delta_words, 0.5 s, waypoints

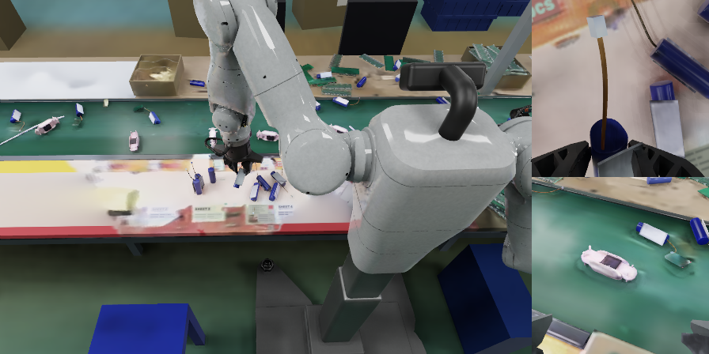R 699 738 783, -29 57 77, 93 -2 37, 79. L -77 803 664, 3 100 3, 94 -2 -34, 21. Camera 886, 0 78 63, 100 0 0

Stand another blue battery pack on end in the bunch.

L left 45 up 4 near 7 tipaway 16 ccw 15 tipright 4 close 21
